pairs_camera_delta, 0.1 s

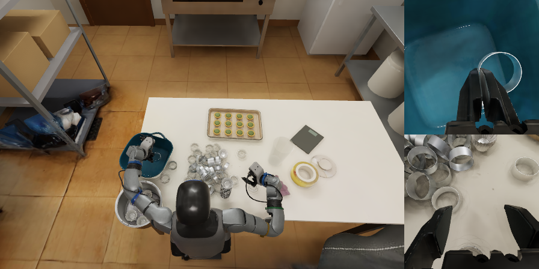R 234 205 1136, -56 -11 82, 69 -61 39, 63. L -264 108 1170, 32 15 93, 83 43 -36, 2. Camera 1123, -1 -56 -83

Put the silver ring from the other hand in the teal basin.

R: position x=+9 y=+12 z=-3 rotation rx=-0.1 ry=+0.2 rz=+0.4 grip=-1 | L: position x=-16 y=+23 z=+25 rotation rx=-1.8 ry=-3.2 rz=+0.9 grip=-2
